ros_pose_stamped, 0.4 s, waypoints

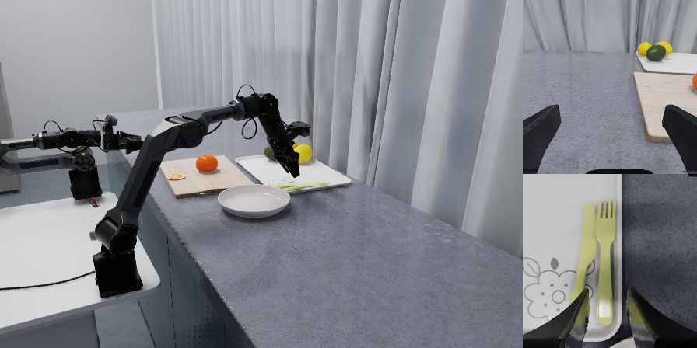R 524 -196 72, 44 -3 -90, -7 -100 0, 34. L 190 294 81, 100 -3 -9, -3 -100 3, 100. Camera -110 -1232 480, 43 84 -33, 89 -46 0
right_pose: {position: {x: 0.5238, y: -0.1956, z: 0.0724}, orientation: {x: 0.974, y: -0.034, z: 0.224, w: 0.008}}
right_gripper: {position: 0.0345}
left_pose: {position: {x: 0.1902, y: 0.2937, z: 0.0810}, orientation: {x: 0.739, y: 0.000, z: 0.673, w: 0.022}}
left_gripper: {position: 0.0998}

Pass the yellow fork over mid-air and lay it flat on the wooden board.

right_pose: {position: {x: 0.5368, y: -0.1936, z: 0.0378}, orientation: {x: 0.979, y: -0.043, z: 0.201, w: 0.010}}
right_gripper: {position: 0.0235}
